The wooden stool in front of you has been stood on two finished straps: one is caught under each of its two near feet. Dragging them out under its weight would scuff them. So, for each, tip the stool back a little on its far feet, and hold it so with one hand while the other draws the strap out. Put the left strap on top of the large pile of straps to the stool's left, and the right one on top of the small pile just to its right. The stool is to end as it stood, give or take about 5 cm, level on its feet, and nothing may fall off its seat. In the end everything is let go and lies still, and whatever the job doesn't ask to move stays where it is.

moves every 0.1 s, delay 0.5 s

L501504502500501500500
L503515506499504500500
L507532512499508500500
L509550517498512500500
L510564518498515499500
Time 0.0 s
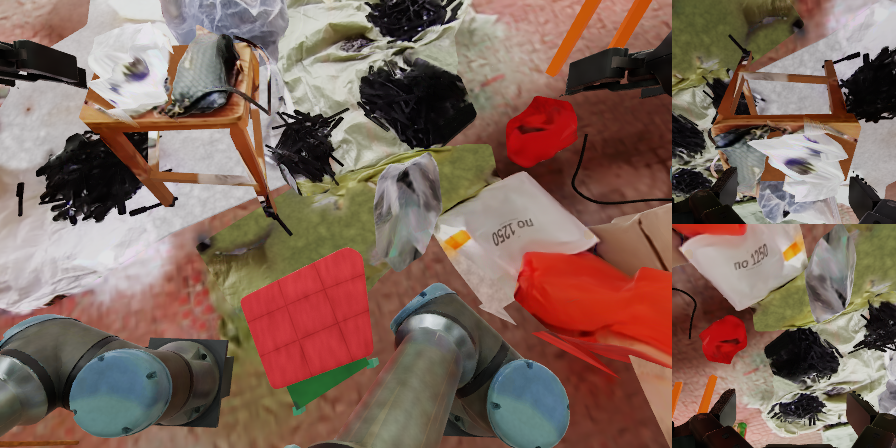C570 R579594328501588548400499503087 L405593334502588547400500503087

L509574516498518499500
L507581510500520498500
L505584502501522498500
L503584492503522498500
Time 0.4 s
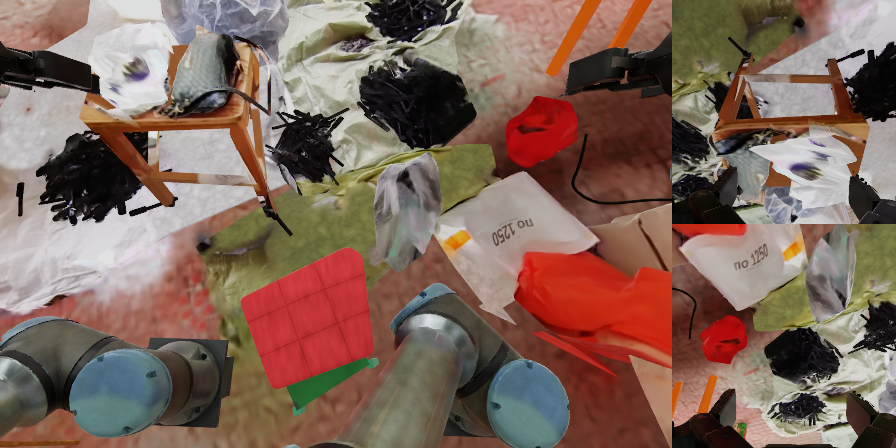C570 R579594328501588548400499503087 L407600337505588546400500510087

L502580483504522498500
L502572476505521498500
L502562471506519498500
L503551469506517498500
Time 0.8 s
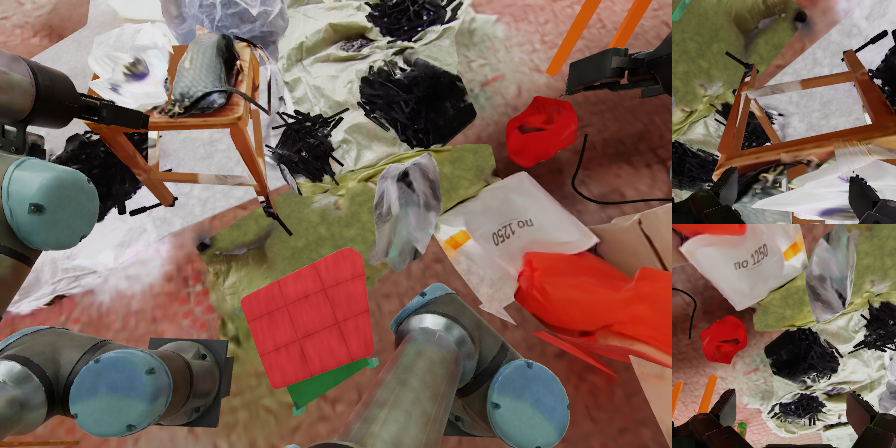C570 R579594328501588548400499503087 L410626342516589543405502532087

L503540470506514498500
L503527475505511498500
L502516483503506499500
L501507492
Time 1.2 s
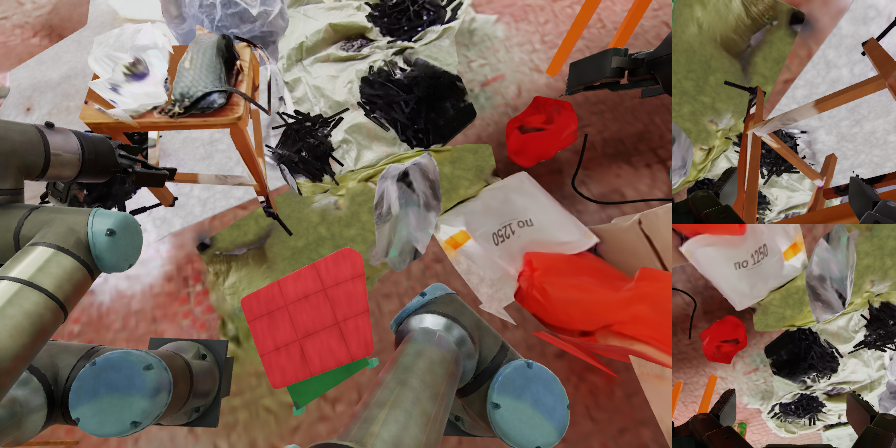C570 R579594328501588548400499503087 L411654335530586541418502557087

L500502498
hold
hold
hold
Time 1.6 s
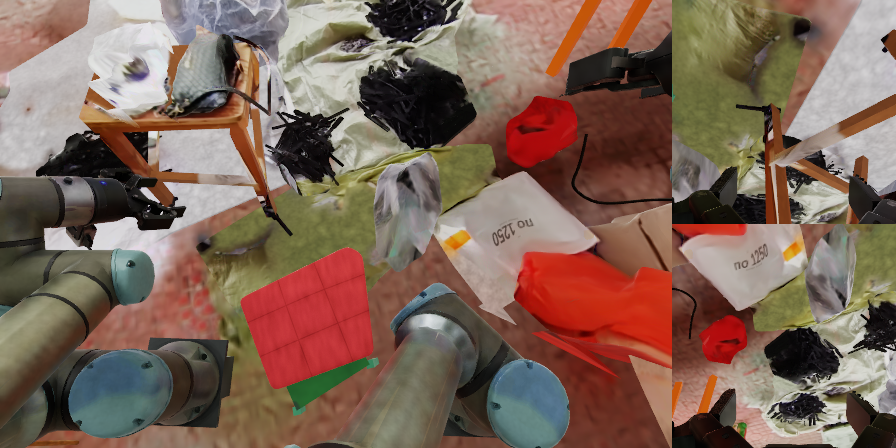C570 R579594328501588548400499503087 L412668325540582542428499570087

L499503502501501501500
L498510508501503505500
L495521516503505511500
L493531523504507517500
L491538529506509522500
L492542533506511526500
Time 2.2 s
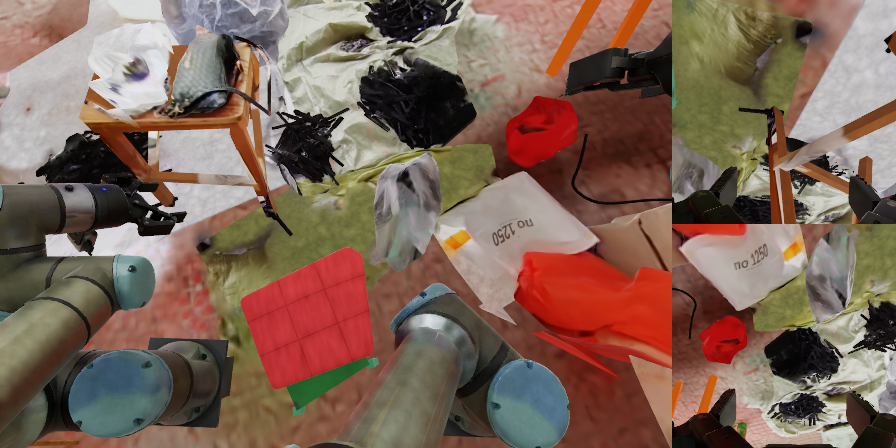C570 R579594328501588548400499503087 L412669324540582541429499571087

L492542535507513529500
L494540535508514530500
L495535532509514530500
L497530529510513530500
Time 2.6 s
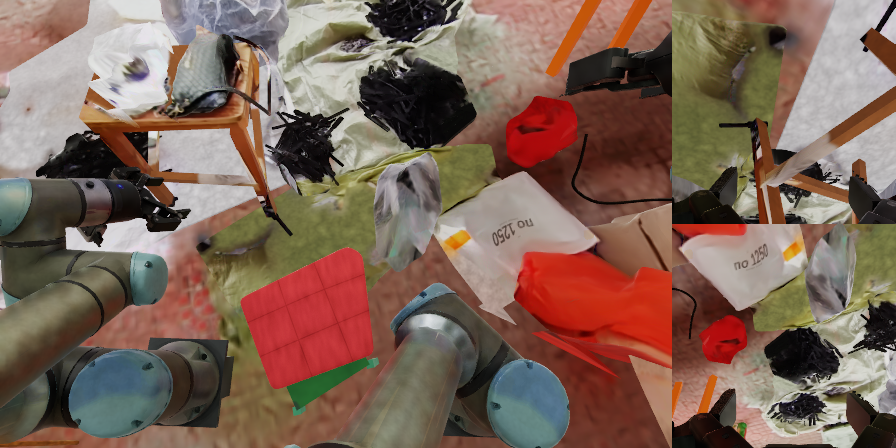C570 R579594328501588548400499503087 L410677331530585543435485575087

L498523525510512529500
L499517520510511527500
L500511515509509523500
L501506510508507519500
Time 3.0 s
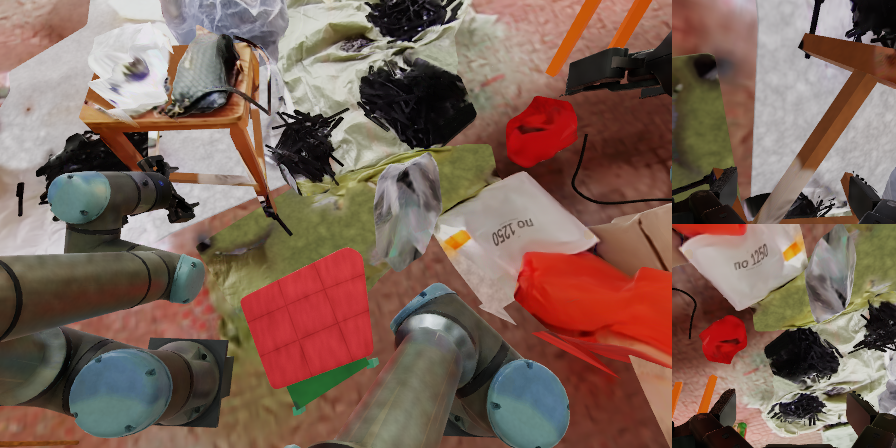C570 R579594328501588548400499503087 L407692343506587549458458581087

L501503507506505514500
L501501504503504509500
L500501502501502504500
hold
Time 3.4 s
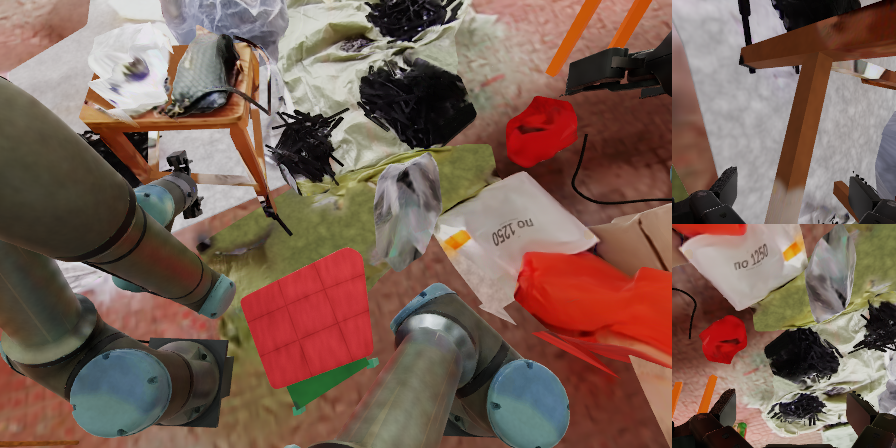C570 R579594328501588548400499503087 L407699352484578561489438577087

hold
hold
hold
R500502503
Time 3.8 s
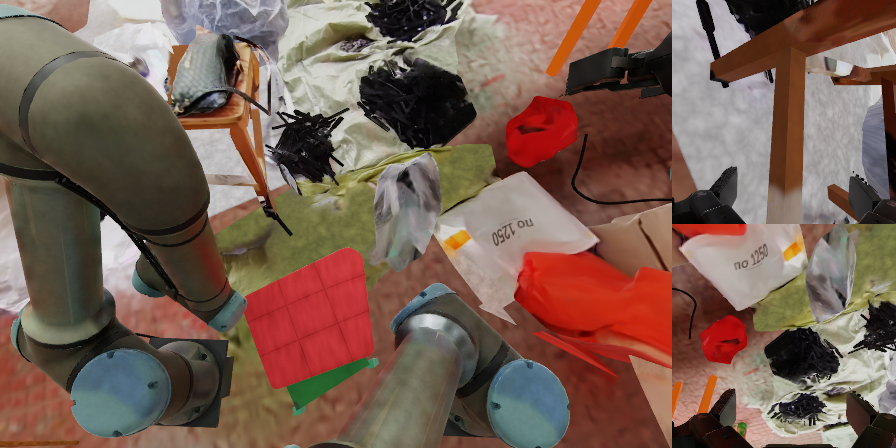C570 R579594328501588548400499503087 L407701355476570567505432573087

R499507510499498501500
R496515521497496502500
R491525533495493503500
R484534545494491503500
R474545554493490503500
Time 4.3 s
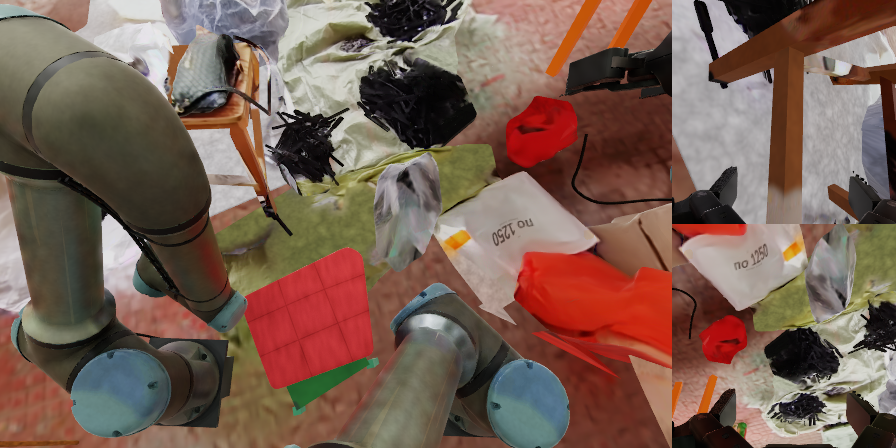C570 R579594329501588548400499503087 L407701355476570567505432573087

R461557560491488502500
R445571562490487501500
R429583560489486500500
R412595553489486499500
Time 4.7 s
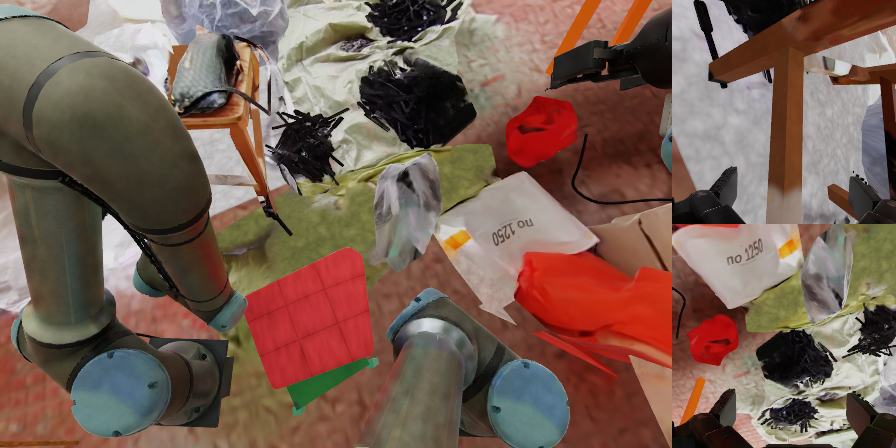C570 R577600337496589544400497497087 L407701355476570567505432573087

R397606540489485498500
R430570521493490499500
R424575509493490498500
R412588498493489496500
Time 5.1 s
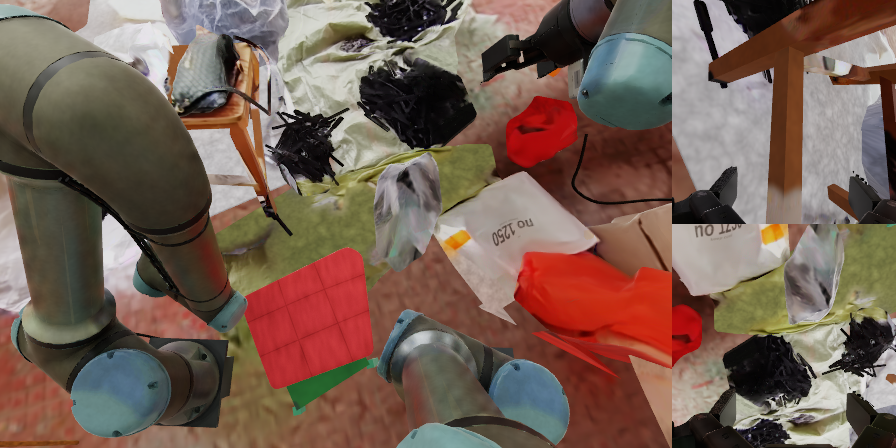C570 R562622359488594533402493483087 L407701355476570567505432573087

R420579497494490496500
R424577484495490496500
R418587470495489495500
R427577471495490496500
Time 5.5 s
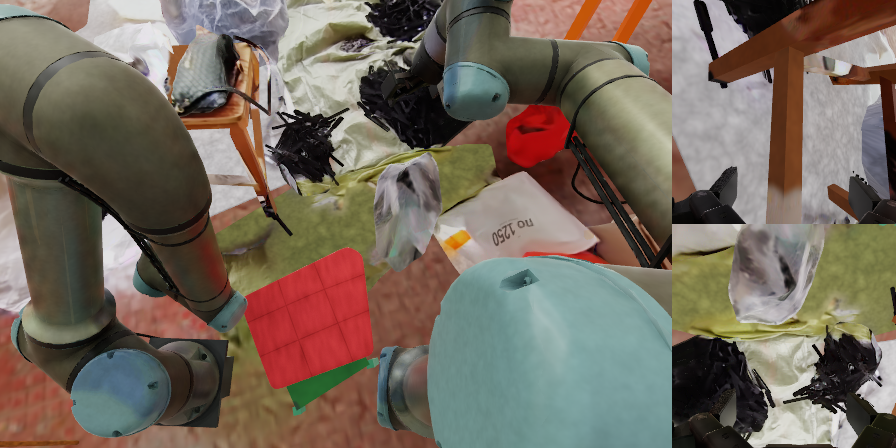C570 R531654372485597519406492468087 L407701355476570567505432573087

R437573463496491495500
R437576453496491495500
R422600433496488493500
R440584435497490494500
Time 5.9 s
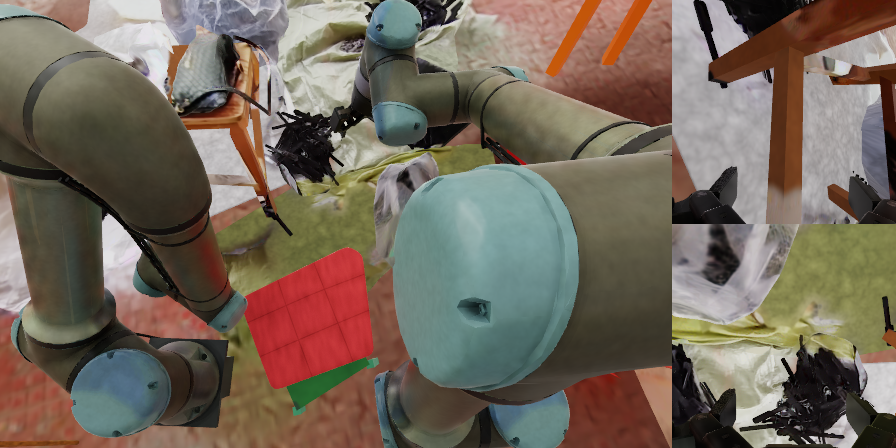C570 R502683369488599510410493457087 L407701355476570567505432573087

R456569442498491495500
R471551454499493496500
R484531472500496497500
R493513488
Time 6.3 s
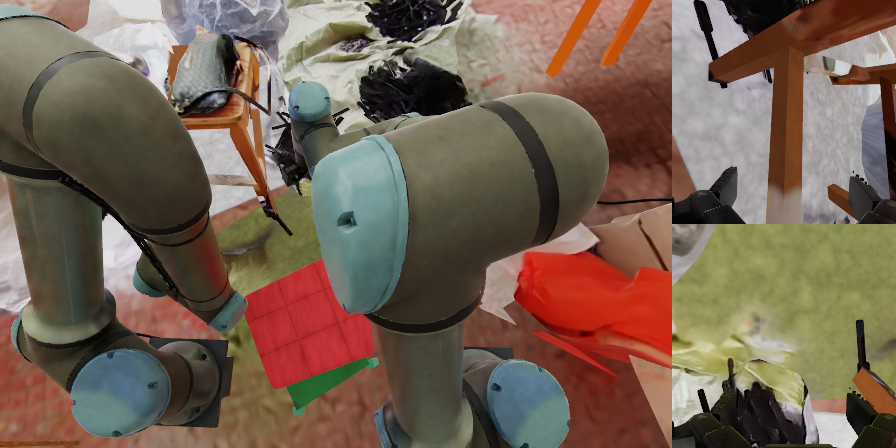C570 R475714354493600503416496446087 L407701355476570567505432573087

R498504496
R499500500
hold
hold
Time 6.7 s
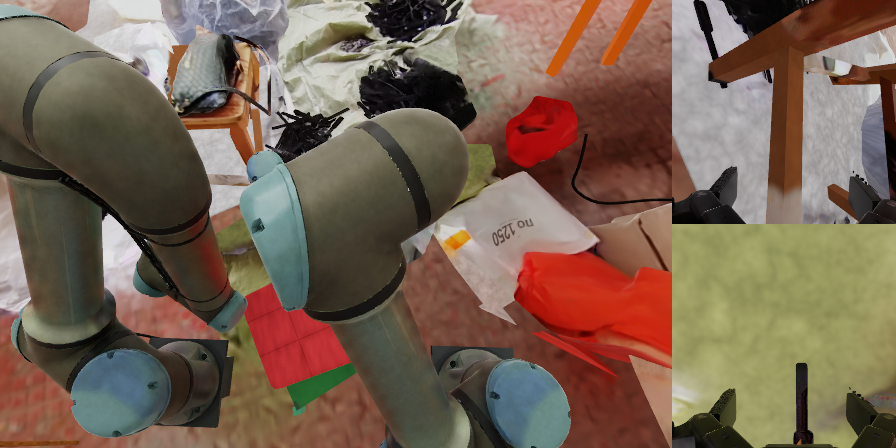C570 R460737334499600500422500437087 L407701355476570567505432573087

hold
R500501500500500500460 L500500500500500500490
R500502500500500500460 L500501500500500500490
R501503500500500500460 L499502501500500500480
R501503501500500500461 L499502501500500500489
R501502501500500500478 L499502501500500500479
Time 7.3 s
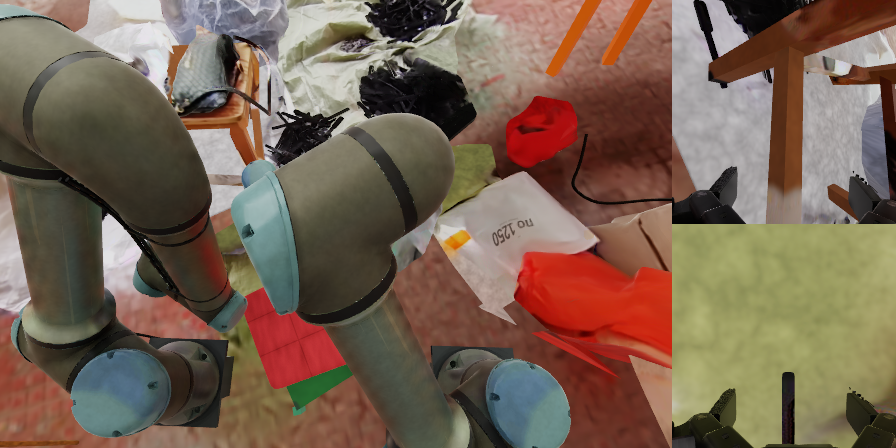C570 R458739332500600500423500437087 L407701355476570567505432573087

R501502500500500500484 L500502501500500500489
R500502501 L500502501500500500480
R501502500 L499502501500500500490
R501502500 L499502501500500500488
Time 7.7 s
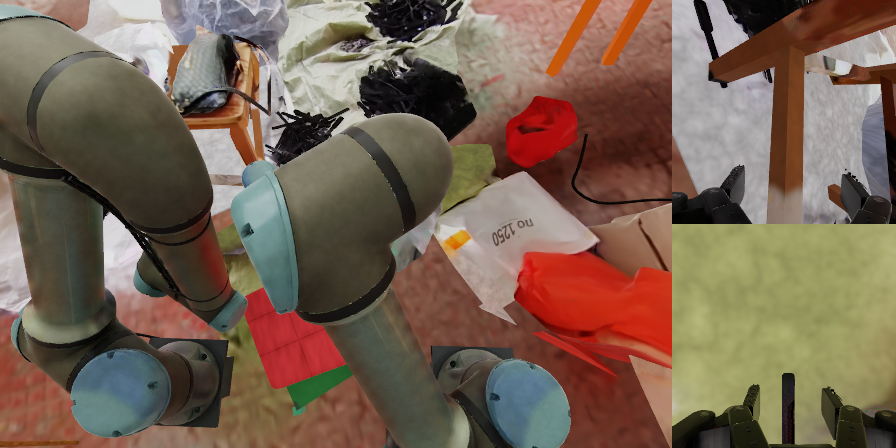C570 R458740332500600500423500437050 L407701355476570567505432573073

R501502500 L499502501
R501502501 L500502501
R500502501 L500502501
R500501501 L500502501
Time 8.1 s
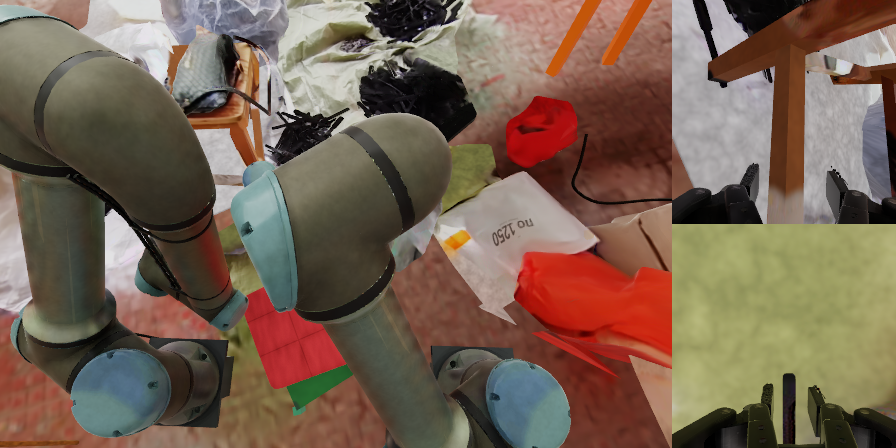C570 R459741333500600500423500437030 L407702356476570567505432573052

R500502500 L499502501
L499502501
R500500500 L500500500
L500500500
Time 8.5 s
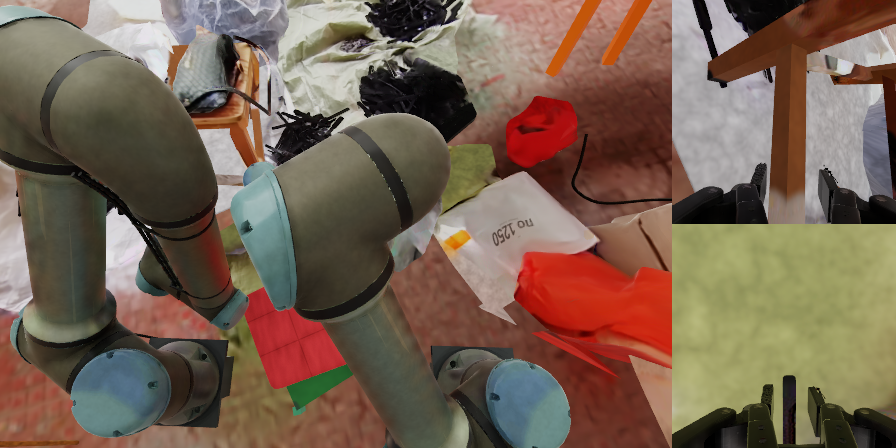C570 R459741332500600500423500437030 L407702356476570567505432573044

hold
hold
hold
hold
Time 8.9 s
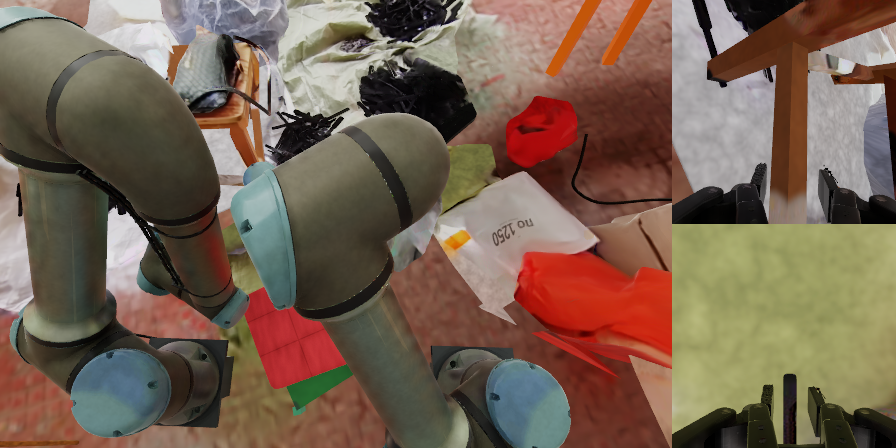C570 R459741333500600500423500437031 L407703356476570567505432573044

L499501501
L499501503499500500500
L499499504
L500496504498500500500
L500494503498500500500
L501492504497500500500
L501490505498500500495
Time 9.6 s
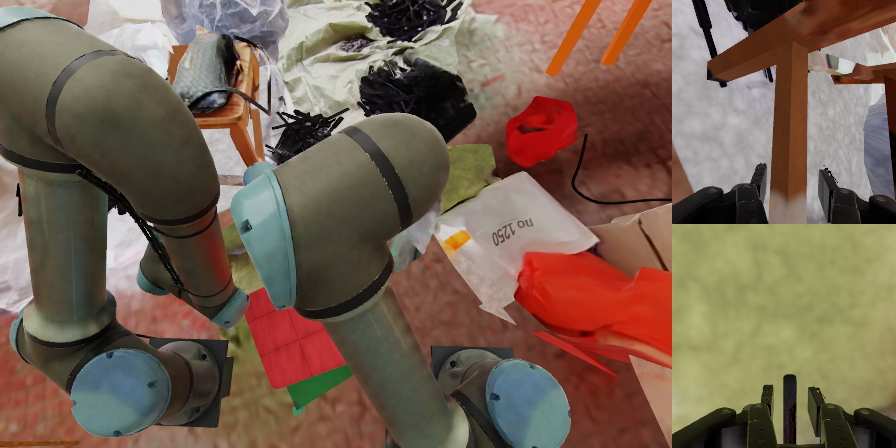C570 R459741333500600500423500437031 L407703356476570567505432573044

L501488507498500500495
L501490507498500500495
L501490507
L501492505
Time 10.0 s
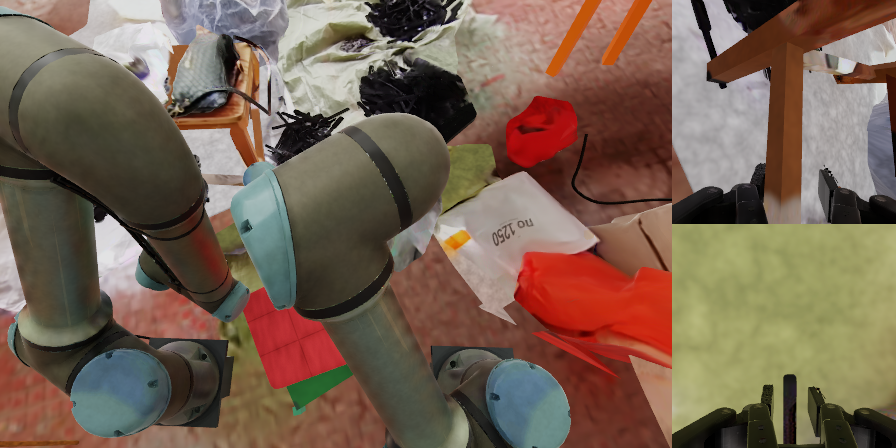C570 R459741333500600500423500437031 L406703357476572565506434575045

L501494504500500500500
L500496503
L500496503
L500497503
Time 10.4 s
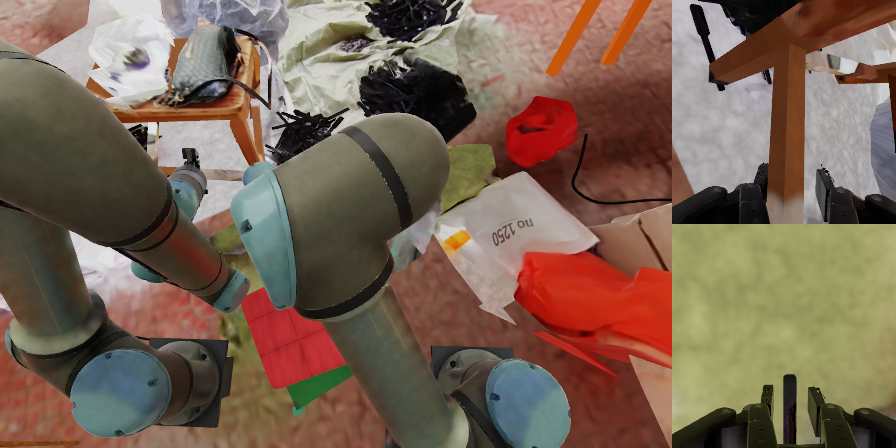C570 R459741333500600500423500437031 L407700359475575562506438578040

L501497503
L501497502
L501497502
L501497502
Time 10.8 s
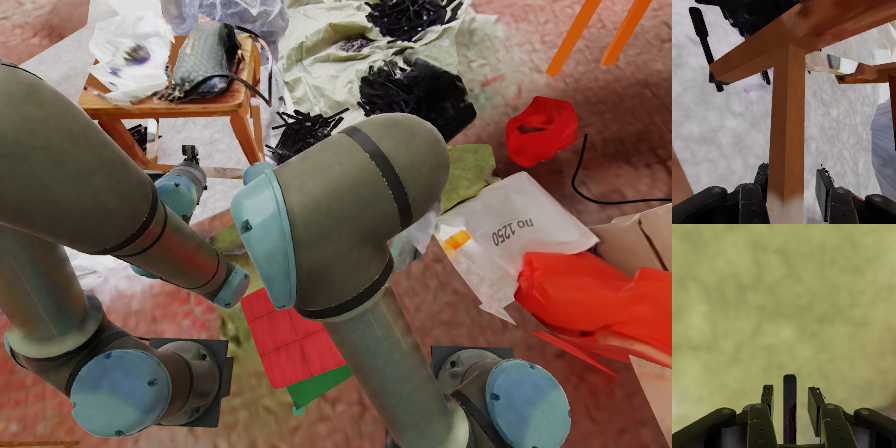C570 R459741333500600500423500437031 L407699359475575561506439579040

L500497502
L500497502
R500499500 L500497502
R500498500 L500497502
R500498500500500501469 L501497502
R500498500500500501469 L501497502
R500499500500500501470 L501497502
R500499500500500500487 L500497502
R500499500500500500491 L500497502
R500499500500500500491 L500497502
R501498499500500500491 L500497502
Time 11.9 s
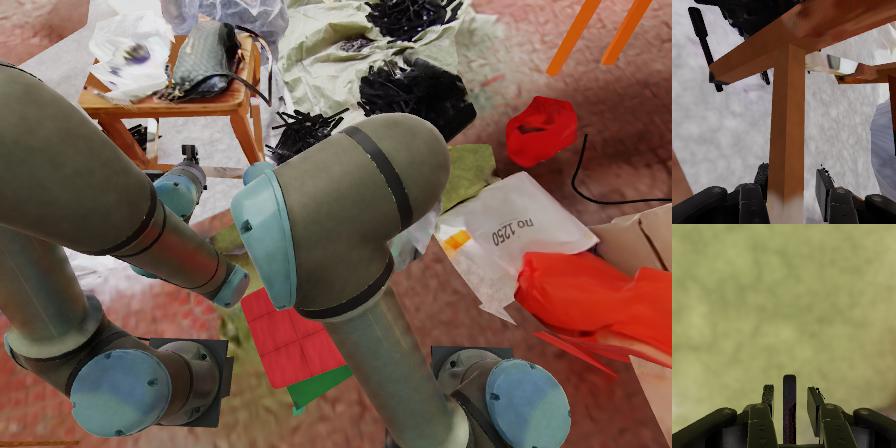C570 R459741333500600500423500437021 L407699359475575561506439579040

R502497497 L500497502
R507497494 L500497502
R511498492 L500497502
R513499491 L501497502
R511499492 L501497502
R516493491 L501497502
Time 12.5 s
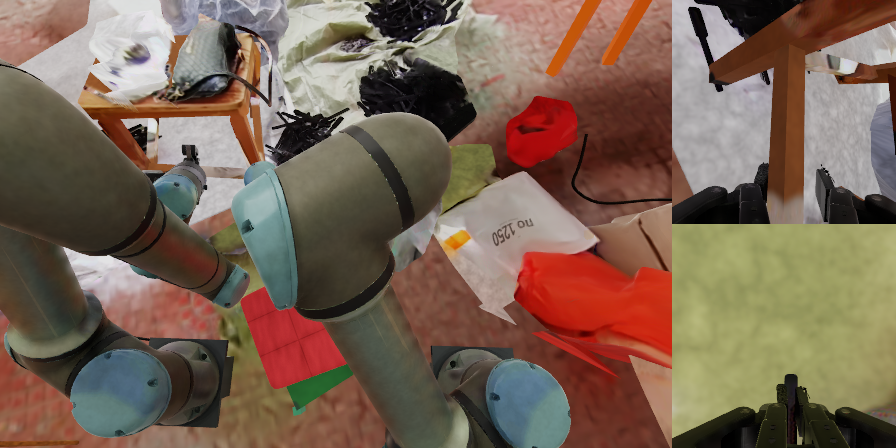C570 R459741332500600500423500437009 L407699359475575561506439579040

R521487491500500501491 L500497502
R523474497500500504491 L500497502
R519467504500500506491 L500497502
R518462508501500506491 L500497502
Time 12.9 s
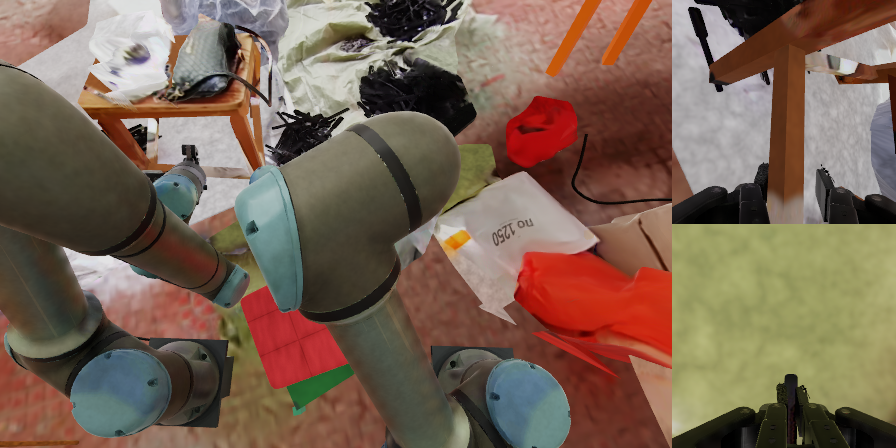C570 R462740329500600500423500437009 L407699359475575561506439579040

R518463508501500505491 L500497502
R511476505501500503491 L500497502
R504489503 L500497502
R500501499 L501497502
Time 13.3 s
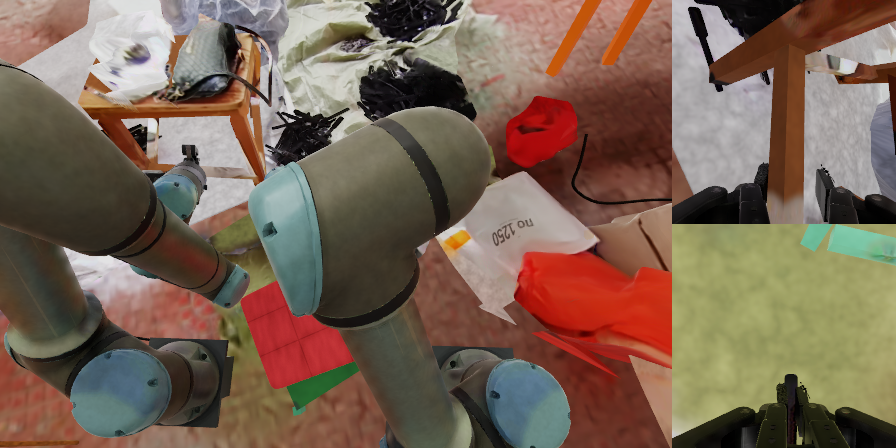C570 R469734327497600500423498437009 L407699359475575561506439579040

L501497502
L501497502
L500498502
L500498502
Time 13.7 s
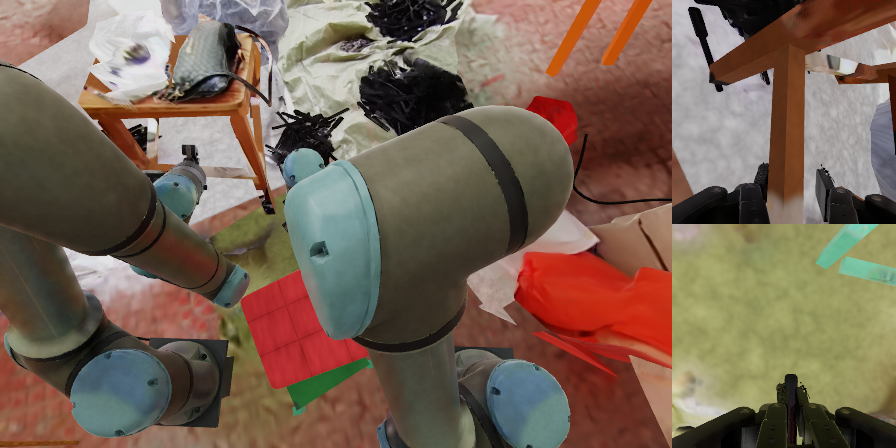C570 R475723330491600501423494437009 L407699359475575561506439579040

L500497502
L500497502
L500497502
L500498502
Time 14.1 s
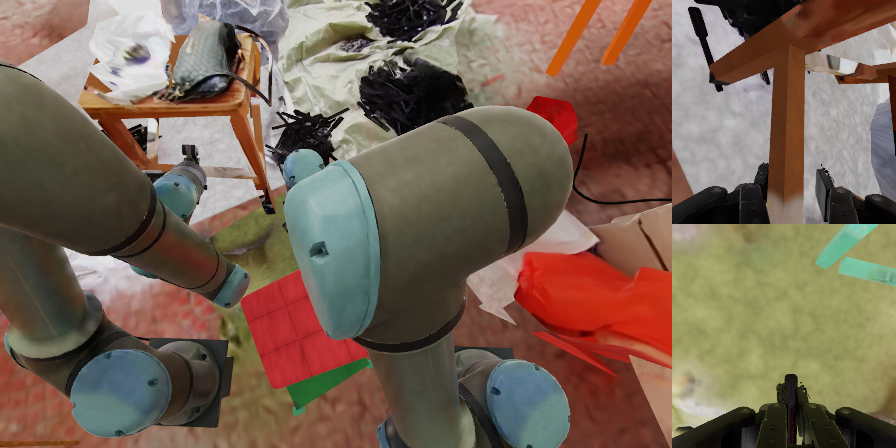C570 R475723329491600501423494437009 L407699359475575561506439579040

L500497502
R499500508499500501491 L501497502
R496502530499500503491 L501497502
R494504560499500505491 L501498502
R496506586500500506491 L500497502
R501506600500500507491 L500497502
R508506603501500508491 L500497502
R514506596501500508491 L500497502
R516505578501500506491 L500497502
R512503551501500504491 L500497502
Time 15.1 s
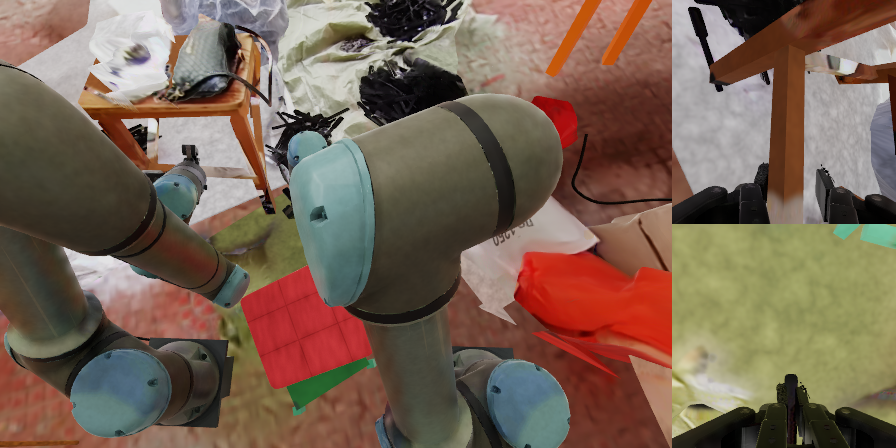C570 R474724343488599500423491437009 L407699359475575561506439579040

R506501522 L501497502
R502500505 L501497502
L500497502
L500497502
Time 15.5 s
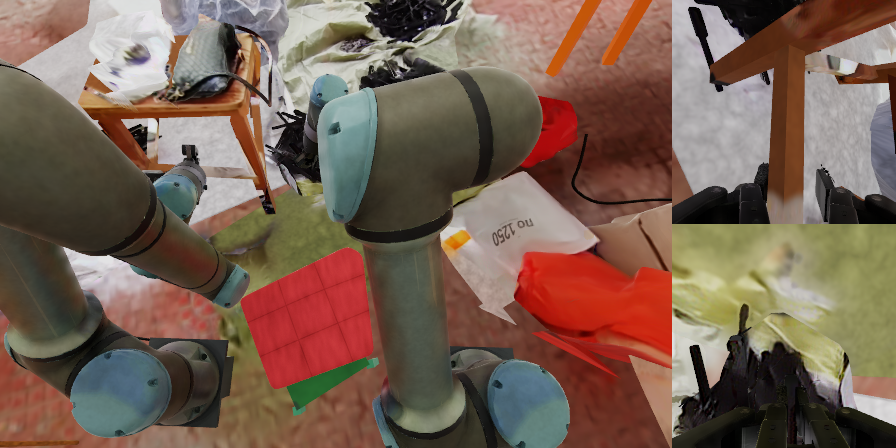C570 R477726379478598501424484437009 L407699359475575561506439579040

L500497502
L501497502
L501497502
L500497502
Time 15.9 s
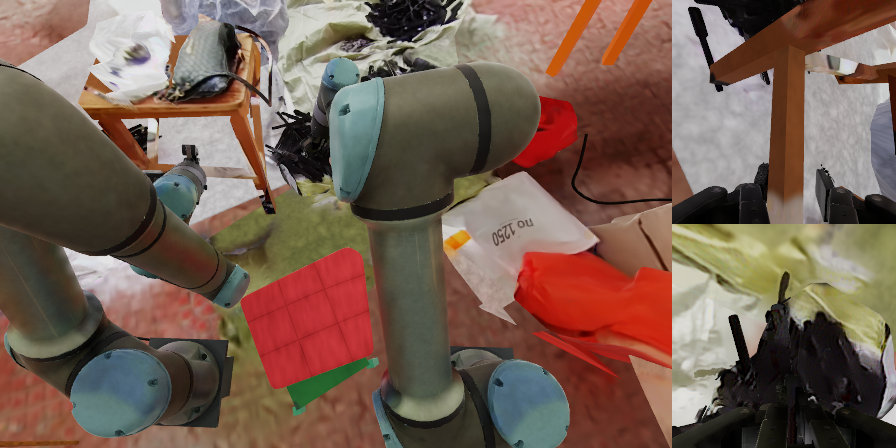C570 R479727388476597502425483437009 L407699359475575561506439579040

L500497502
L500497502
L501497502
L501497502
R499502500 L500501500503500500500
R500504500 L500504498504500500500
R500507500 L500508496504499499500
R500509500 L500508497504499499500
R500508500 L500507497504500499500
R500506500 L499506498504500500500
R500504500 L499505497503500500500
R500504500 L499506497
R500503500499500500534 L500504497501500500514
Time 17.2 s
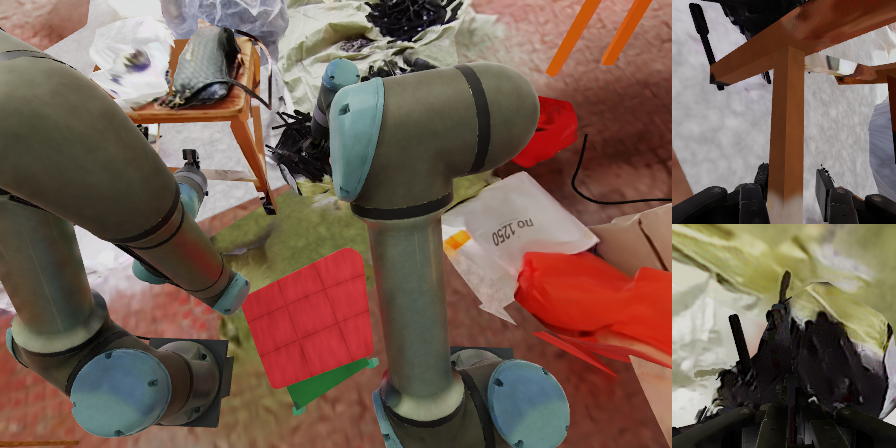C570 R479728388476597502425483436009 L407701358476574563506436577040

R500502500499500500534 L500502498501500500514
R500502500500500500534 L500499497501500500514
R500502500500500500522 L500498496
R500494497500500500509 L497494492496499497500
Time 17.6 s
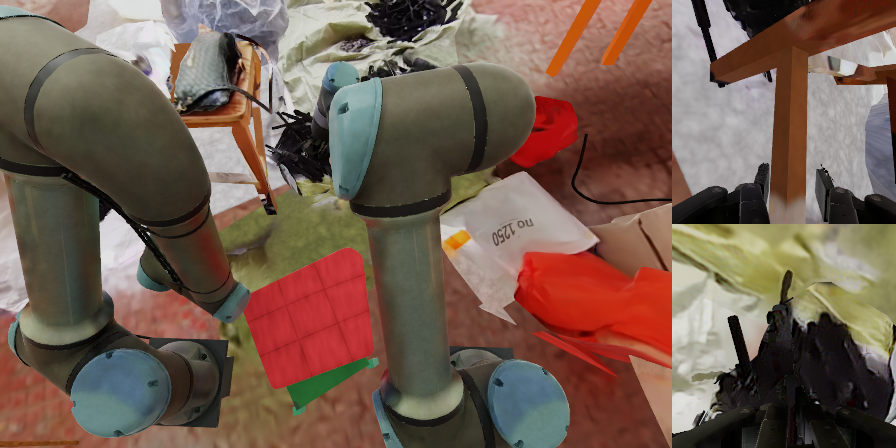C570 R479730388476597502425483436009 L407703357476571566505433574040

R501485494 L493491489493499494500
R501481492501499500534 L491490488492499494500
R500484490502499499534 L493493491494500496500
R499487489502498499533 L495495493495500497500
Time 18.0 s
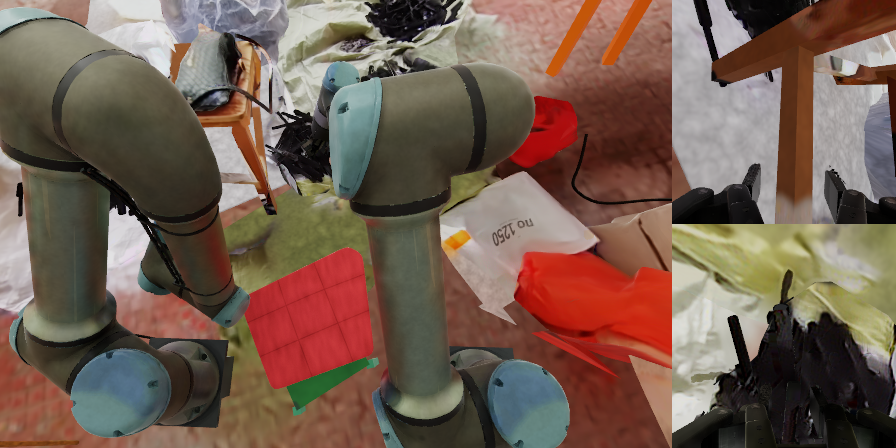C570 R479730388476597502425483436038 L407704357476570567505432573054

R498487489502499499519 L495495493496500497500
R499487489501499500506 L496495493496500497500
R499490491 L497496494497500498500
R499491490502499500500 L496496495496500498500
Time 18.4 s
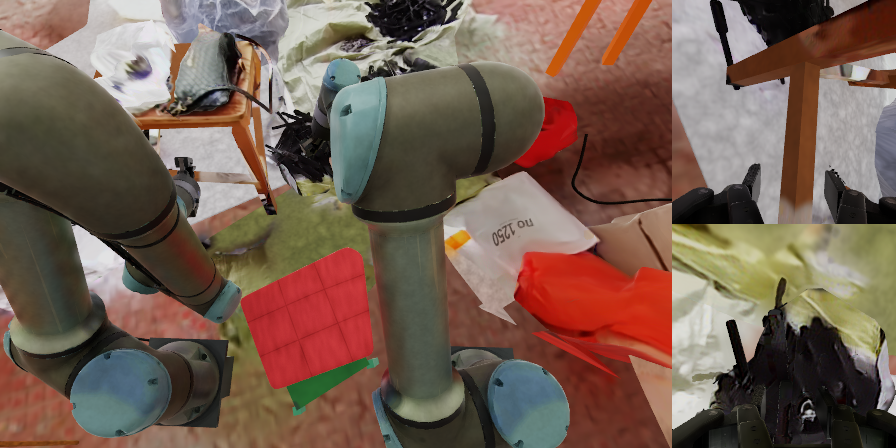C570 R480726386476597502425483436050 L404701353480576562501437578054

R498493488502498499500 L496496495496500498500
R498492485503498499500 L496495495496500498500
R498492486502498499500 L497496495497500498500
R498492485502498500500 L497495495497500498500
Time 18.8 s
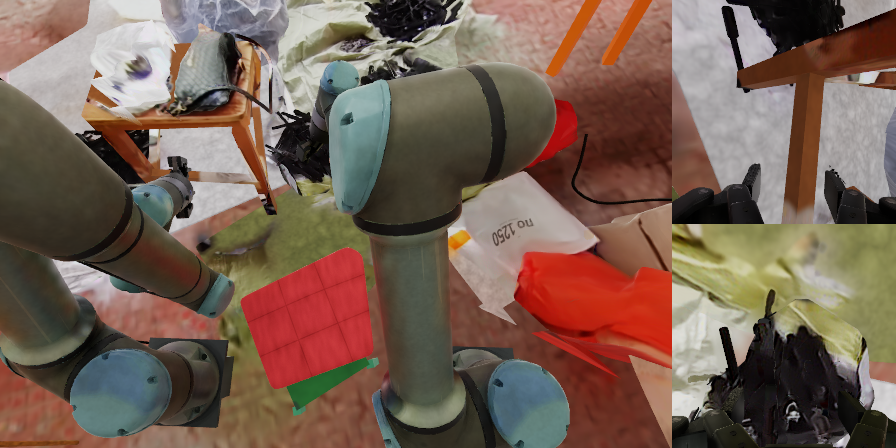C570 R480722381477597503426484435077 L403699351483580557499442581054

R498492486502498499500 L496495495497500498500
R498492485503498499500 L497495495496500498500
R498492487503498499500 L497496496497500498500
R498493486502498500500 L497495496497500498500
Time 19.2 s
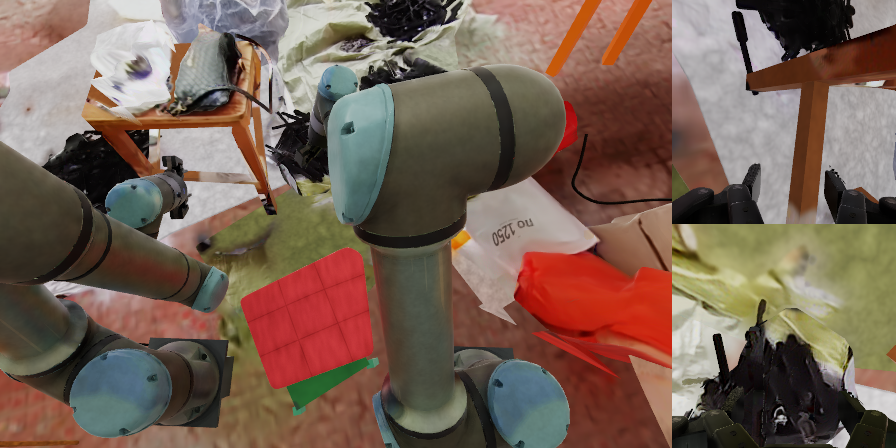C570 R479719377477597505427487433077 L401698349484583553497446584054

R498493487502498499500 L495495495497500499500
R498492485503498499500 L495495495496501499500
R498492486504497499500 L495495495496501499500
R498492485504497499500 L496495495497501498500
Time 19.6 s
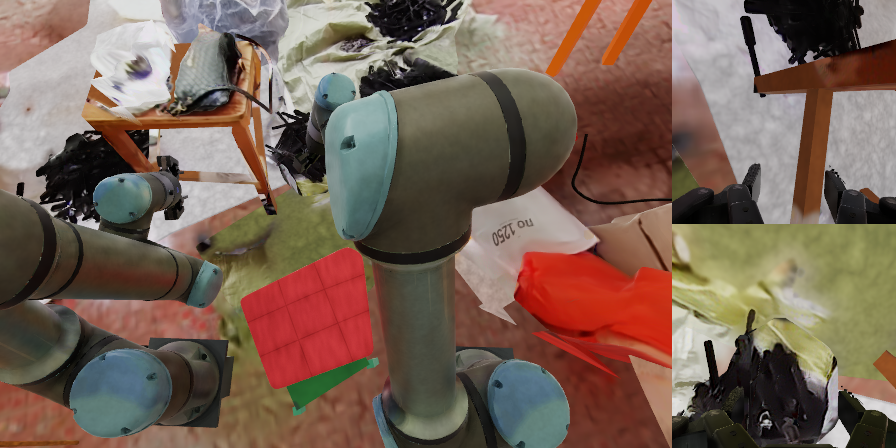C570 R478717372478597507428489431077 L400696347487586550496450586054

R498492486503497499500 L496494495497500498500
R498492485503498499500 L496495494497500498500
R498493487503498499500 L496495495496500499500
R498493486503497499500 L495495495497500499500
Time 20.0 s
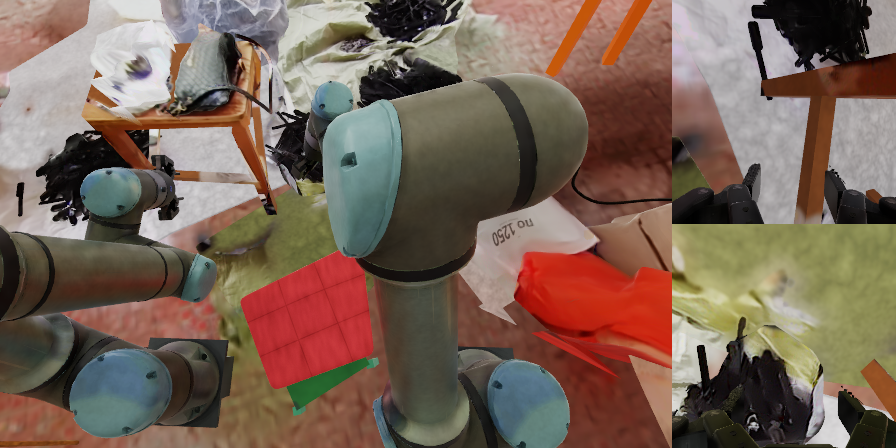C570 R478715366479597509430492429077 L399695345488588546496454588054

R498492487503497499500 L494494496497500499500
R498492485504497499500 L494494495497500498500
R498492486504497499500 L494494495496500498500
R498493485504497499500 L494494495496500498500
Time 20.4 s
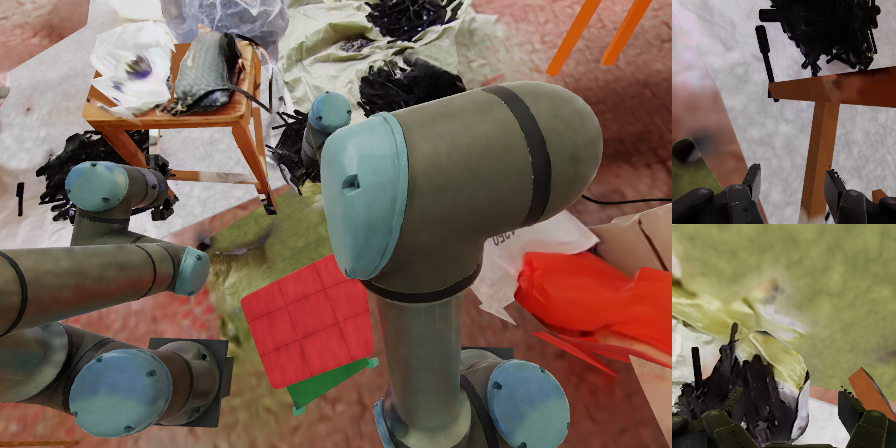C570 R477712361480597512432495427077 L397693343490590542495458590054

R498492486504497499500 L494494495496500499500
R498492485504497499500 L494494495497501499500
R498492487504497499500 L495495495497501499500
R497493486504497499500 L494495495497500498500
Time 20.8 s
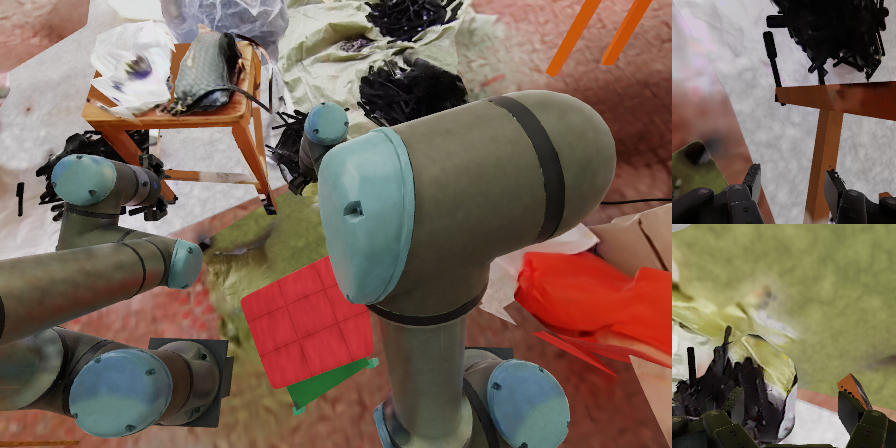C570 R477710356481597516435499424077 L395691341492592538494462592054

R496493486504497498500 L494494495497500498500
R496492486504496498500 L493493495497500498500
R496492486504496499500 L493494495497500498500
R496492486504497499500 L493494496497500498500
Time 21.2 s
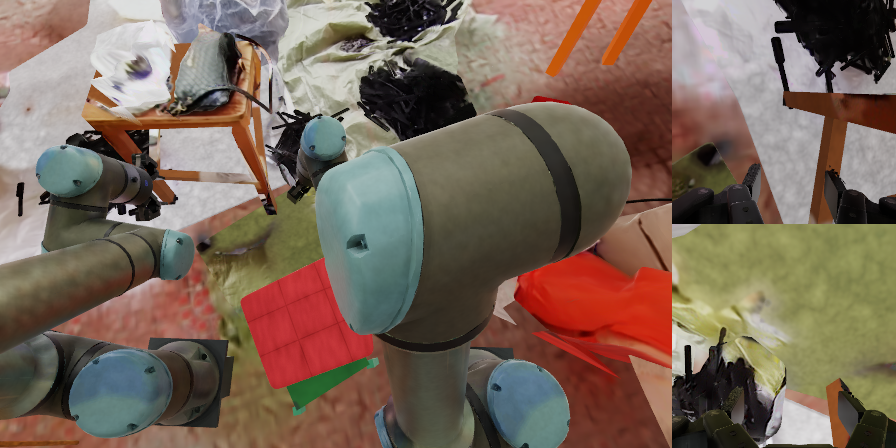C570 R476708351481596519438504422077 L393689339494594533494466594054

R496492486504497499500 L493494495497500498500
R496492486504497499500 L493493495497500498500
R497493487503497499500 L493494495497500498500
R494492488503497499500 L493494496497500498500
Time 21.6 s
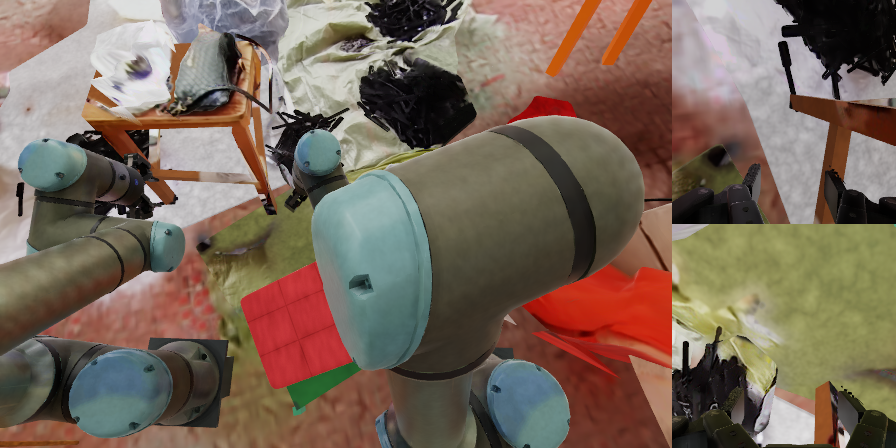C570 R475705346482596523441509420077 L390687337496595530494470595054

R492492489504497499500 L493494496497500497500
R490492488504497499500 L493493495498499497500
R491492488504497499500 L492493495498500497500
R491491489504497499500 L492494495498500497500
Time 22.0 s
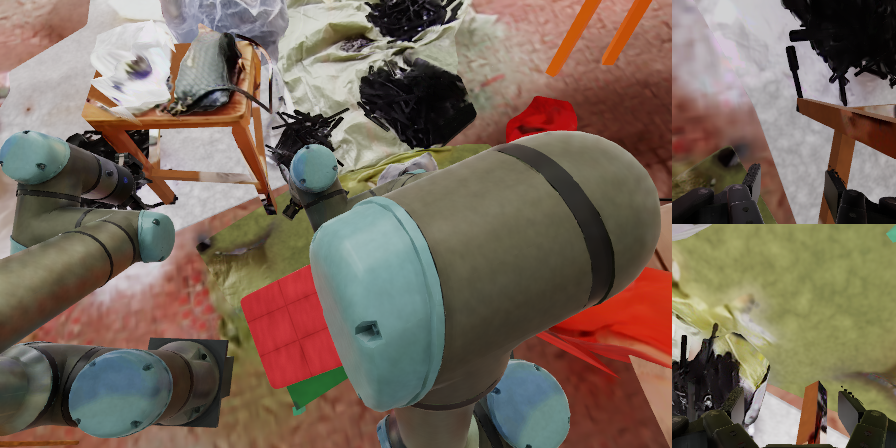C570 R473703341483595527445513418077 L388685335498597526493474596054

R491492488504497499500 L492494496497500497500
R490492488504497498500 L493494495498500497500
R491493489503497499500 L493493496498500497500
R490493492504497499500 L493494496499500497500
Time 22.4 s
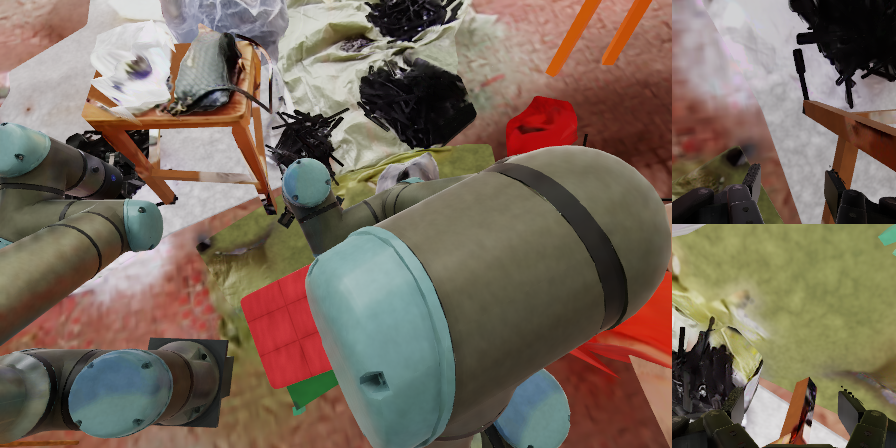C570 R471700336483594530448517416077 L385683333501597522492478597054

R488493494504497499500 L493494497499499497500
R486492494504497498500 L493494497499500496500
R485493495504497499500 L493493497499500496500
R486493495504497499500 L493494497499500496500
